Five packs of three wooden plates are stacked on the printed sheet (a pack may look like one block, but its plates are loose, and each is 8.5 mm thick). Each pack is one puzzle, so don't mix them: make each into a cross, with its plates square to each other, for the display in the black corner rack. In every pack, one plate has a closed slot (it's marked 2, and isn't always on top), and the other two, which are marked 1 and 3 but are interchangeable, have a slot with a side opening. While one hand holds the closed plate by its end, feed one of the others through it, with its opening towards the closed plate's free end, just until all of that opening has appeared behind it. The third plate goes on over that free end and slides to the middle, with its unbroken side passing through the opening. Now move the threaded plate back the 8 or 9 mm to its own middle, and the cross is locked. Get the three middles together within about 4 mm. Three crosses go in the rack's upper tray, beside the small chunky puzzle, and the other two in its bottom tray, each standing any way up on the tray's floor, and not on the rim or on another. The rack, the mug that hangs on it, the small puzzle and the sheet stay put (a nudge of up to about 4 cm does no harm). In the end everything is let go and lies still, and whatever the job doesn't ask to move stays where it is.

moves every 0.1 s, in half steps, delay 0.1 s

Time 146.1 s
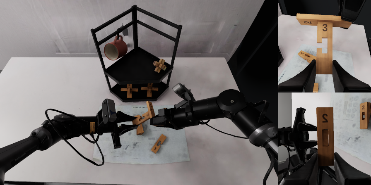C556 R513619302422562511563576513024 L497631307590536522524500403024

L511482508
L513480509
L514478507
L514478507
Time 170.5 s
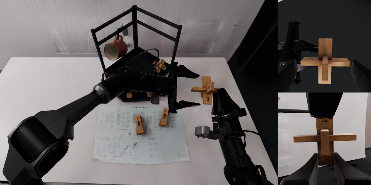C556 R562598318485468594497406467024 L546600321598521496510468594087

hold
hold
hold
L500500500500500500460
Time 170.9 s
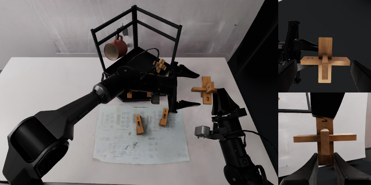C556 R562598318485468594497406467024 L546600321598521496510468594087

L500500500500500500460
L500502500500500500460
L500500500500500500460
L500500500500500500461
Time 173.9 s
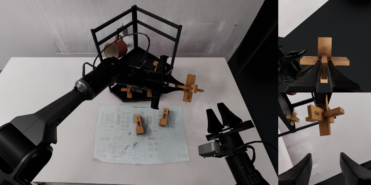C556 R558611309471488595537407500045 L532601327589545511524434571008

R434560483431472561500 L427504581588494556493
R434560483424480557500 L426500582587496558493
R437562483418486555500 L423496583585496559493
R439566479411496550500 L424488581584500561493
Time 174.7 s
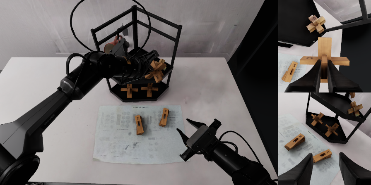C556 R538631303453548574574476563042 L508602350551562559576435504008

R469544481438532508500 L452468555556506546493
R467550482432542504500 L447468558560508554493
R460558480429554497500 L439472567567510568493
R457562478429560490500 L438474569568512577493
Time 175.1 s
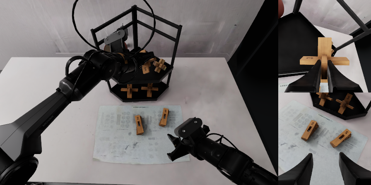C556 R531640299465573559586501551042 L499600358537556575591461484008

R457562478442570482500 L456504570556512566493
R457562478453576472500 L476532569546512554493
R473538486474554477500 L493534549526510533493
R493518495490530486500 L499524529513506516493
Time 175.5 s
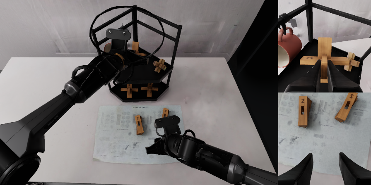C556 R522650295494591541599500515042 L494603367526545585596498472008

R506502502499508494500 L501508516507502505493
R508498503 L503496509
R505498503 L503498509
R505498503 L504500508
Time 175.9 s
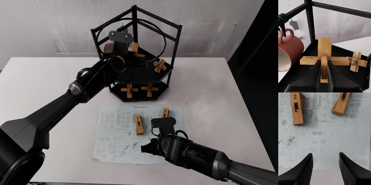C556 R522651295496591540599499511042 L493603368526544586596500471009

R505498503 L503502507
R503498502 L501502506
hold
hold
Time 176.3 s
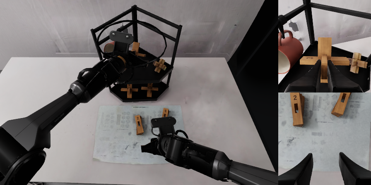C556 R522651295497591541599499512042 L494603369527543586595501470009

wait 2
L509512526
L519526550
L520524548
L519528553
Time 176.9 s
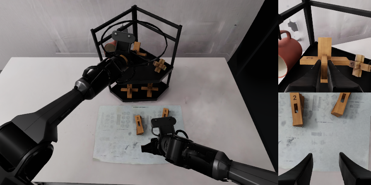C556 R522651295497591541599498512042 L496608375526544586596501471008

L522528556
L518520547
L516526540
L515526535500500500493
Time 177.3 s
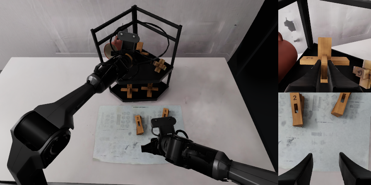C556 R522651295497591541599498512042 L498614383526544586596501471008

L513522534
L509516526
L507512517
L506510512
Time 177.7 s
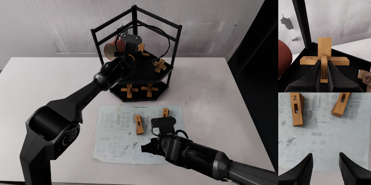C556 R522651295497591541599498512042 L500620387525545586596501471008

L506508509
L504506508
L504506505
L502508504
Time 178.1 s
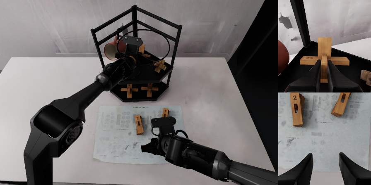C556 R522651295497591541599498512042 L501622388526545586596501471008

L502510501
L500510500
L500508500
L501504498
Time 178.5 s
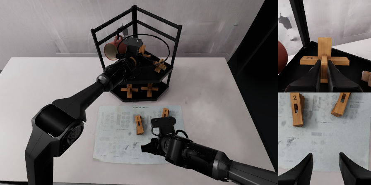C556 R522651295497591541599498512042 L501623389526543586596501471008

hold
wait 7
R459494535 L498502499500500500527
R416488571 L498502499500500500527
R389502596 L500500500500500500519
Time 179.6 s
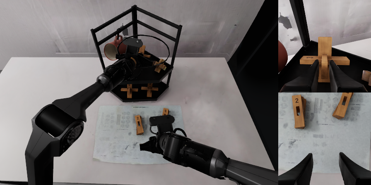C556 R517649300497591542599498511042 L500624389525544586596501471032

R386522601 L502494501
R420560573 L500488490
R452586545 L495482479
R477570518 L485462451501500498507
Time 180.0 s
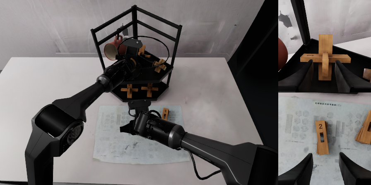C556 R502655314498591541599497512042 L500624388525545586596501471034

R487538508 L478440426503500499507
R495514504 L468422402501498498500
R498508503 L460414387
R499508502 L430440388484474489500
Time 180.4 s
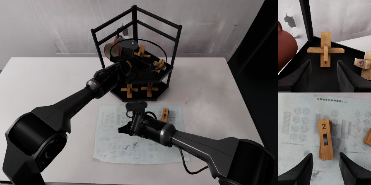C556 R501659315498591541599497512042 L495613374525544586596502471040

R499508502 L403470394468452480500
R499508502 L392506396452434471500
R500508500 L393526391444428468500
R501506498 L404538375440428471500
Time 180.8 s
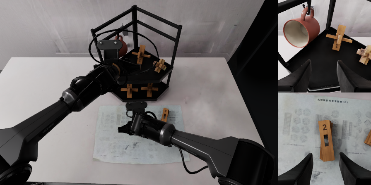C556 R500660315497591541599498512042 L480609357506558581599486502040

R501504498 L412540361437430471500
R501504498 L443530400455454481500
R501502498 L471518443475476490500
L492510477490492498500
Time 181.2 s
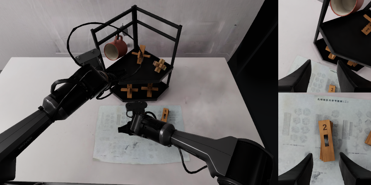C556 R500660315497591541599498512042 L470612341493576565592479534040

L497504491
L498502492
L497502493
L499502494
